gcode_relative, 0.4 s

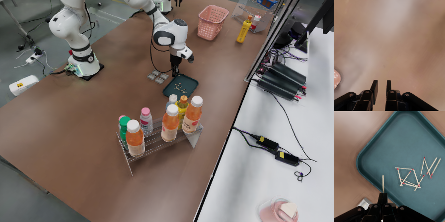R 536 -305 61, -1 -1 -100, 66 -75 0, 1. L 320 124 292, 4 -7 -100, -80 -60 1, 18. Camera 888 -1139 884, -24 54 -81, 87 49 6

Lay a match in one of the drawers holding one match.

T1 G91 G1 X0.2 Y-0.3 Z-0.5 A0.2 B0.4 C0.0 S0.0
T2 G91 G1 X0.0 Y0.0 Z0.0 A0.0 B0.0 C0.0 S17.8
